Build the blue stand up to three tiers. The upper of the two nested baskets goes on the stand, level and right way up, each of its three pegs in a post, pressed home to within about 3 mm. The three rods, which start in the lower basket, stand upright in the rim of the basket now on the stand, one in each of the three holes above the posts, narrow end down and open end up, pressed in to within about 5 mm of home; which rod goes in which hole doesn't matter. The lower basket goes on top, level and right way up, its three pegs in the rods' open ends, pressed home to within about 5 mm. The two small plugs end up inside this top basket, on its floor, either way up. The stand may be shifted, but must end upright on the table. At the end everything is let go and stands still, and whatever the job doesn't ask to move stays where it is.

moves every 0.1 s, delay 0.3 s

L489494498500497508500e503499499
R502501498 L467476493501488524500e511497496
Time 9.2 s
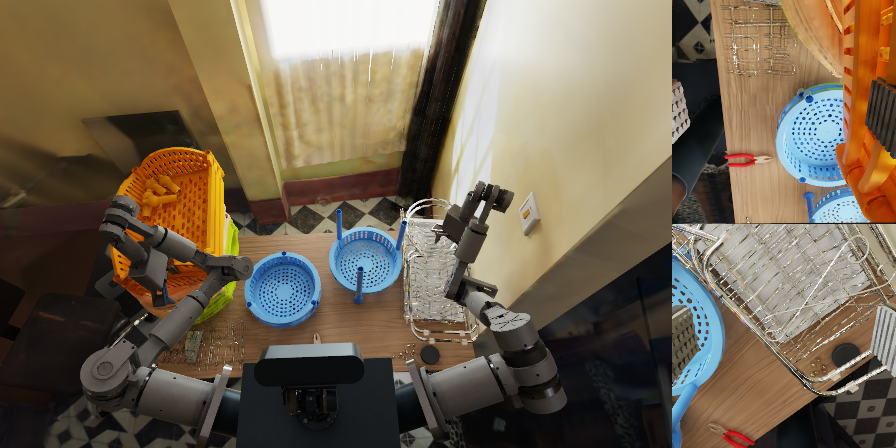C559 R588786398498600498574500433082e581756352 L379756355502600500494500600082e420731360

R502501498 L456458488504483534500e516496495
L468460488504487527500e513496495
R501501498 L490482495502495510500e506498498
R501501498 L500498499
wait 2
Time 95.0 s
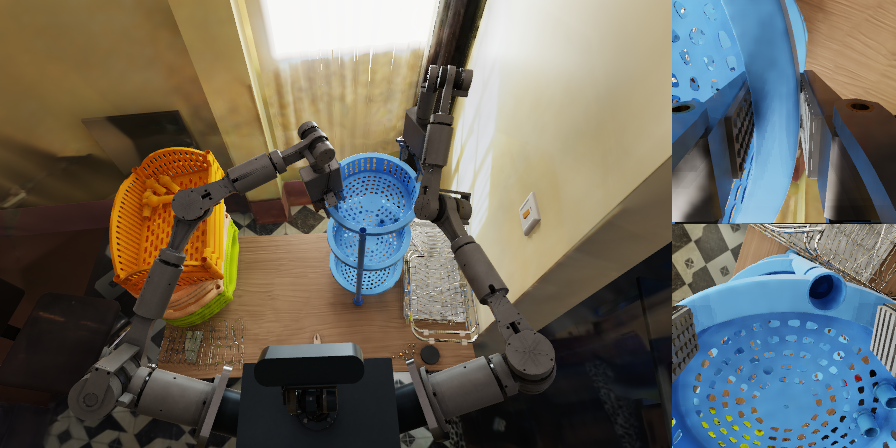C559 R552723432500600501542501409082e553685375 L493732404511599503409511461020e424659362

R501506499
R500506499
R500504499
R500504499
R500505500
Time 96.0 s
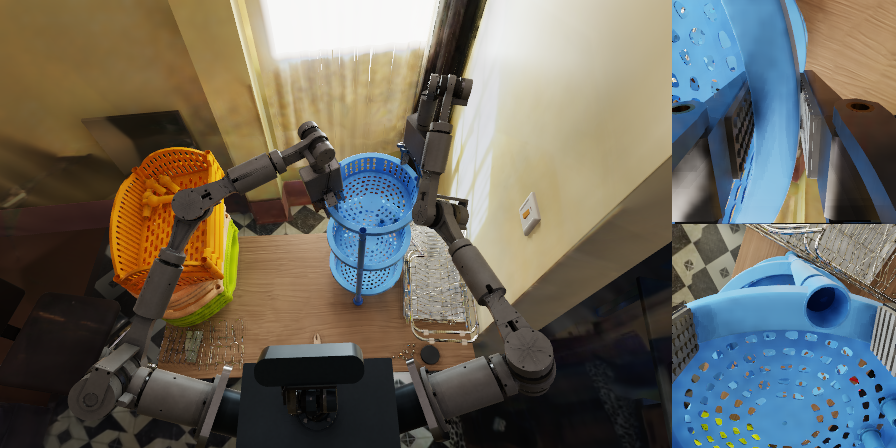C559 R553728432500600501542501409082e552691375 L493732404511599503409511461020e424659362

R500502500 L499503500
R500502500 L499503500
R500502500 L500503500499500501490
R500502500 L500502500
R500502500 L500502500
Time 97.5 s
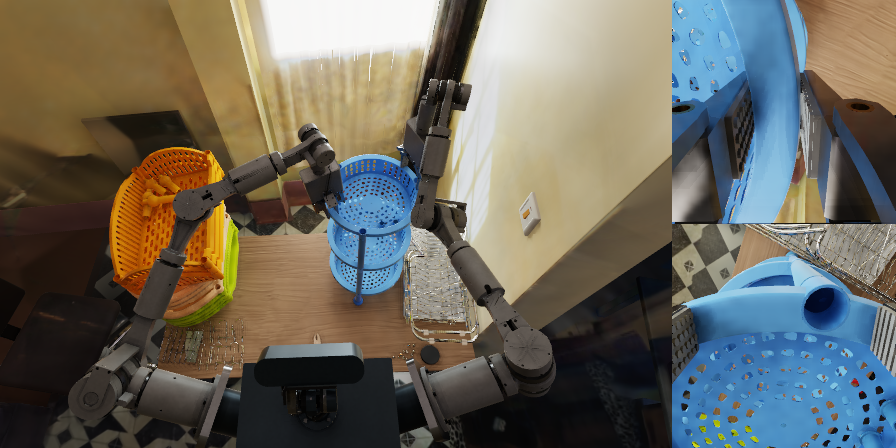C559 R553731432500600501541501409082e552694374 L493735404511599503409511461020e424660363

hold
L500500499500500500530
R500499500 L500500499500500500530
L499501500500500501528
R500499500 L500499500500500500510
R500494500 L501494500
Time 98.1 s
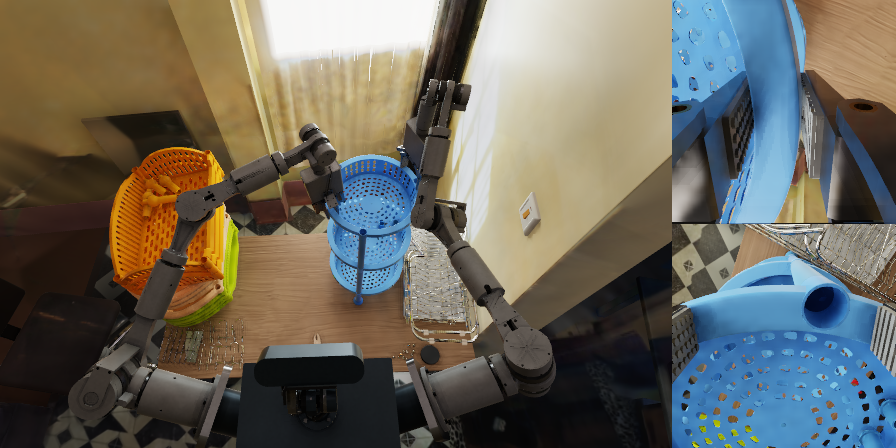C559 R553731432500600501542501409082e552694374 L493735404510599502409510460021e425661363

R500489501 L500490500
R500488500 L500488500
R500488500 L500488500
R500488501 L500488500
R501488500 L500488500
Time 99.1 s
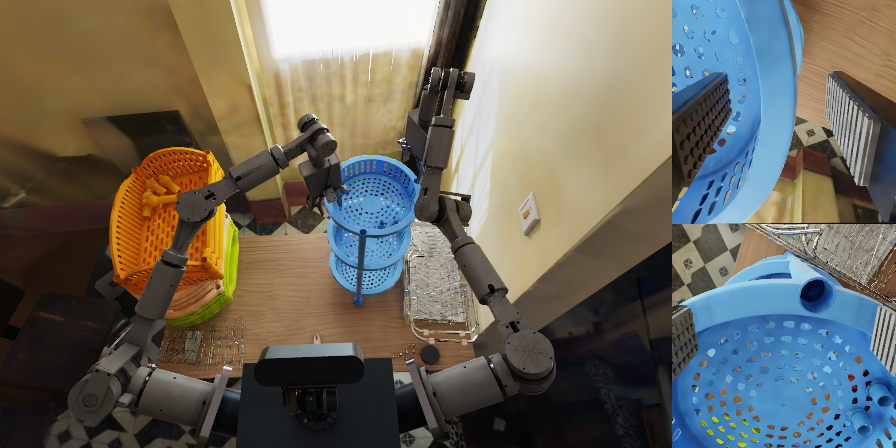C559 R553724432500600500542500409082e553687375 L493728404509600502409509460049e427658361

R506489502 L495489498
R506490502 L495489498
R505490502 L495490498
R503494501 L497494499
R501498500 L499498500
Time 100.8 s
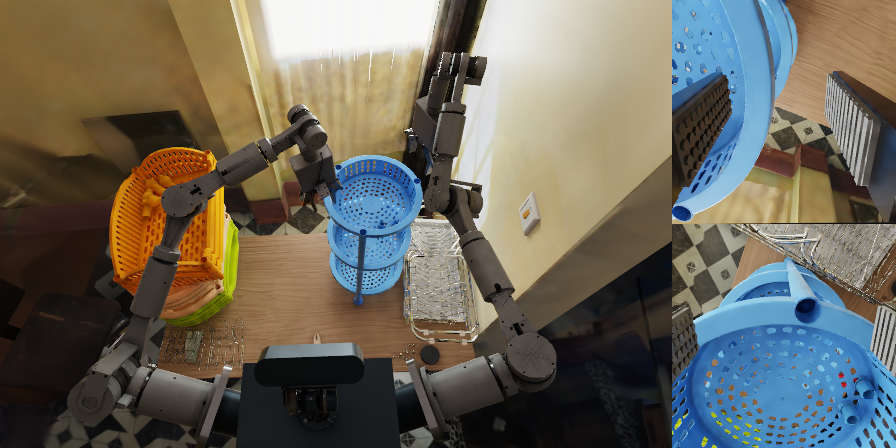C559 R557716433500600501542501409082e557678376 L488720402510600502409510460049e422653360

done
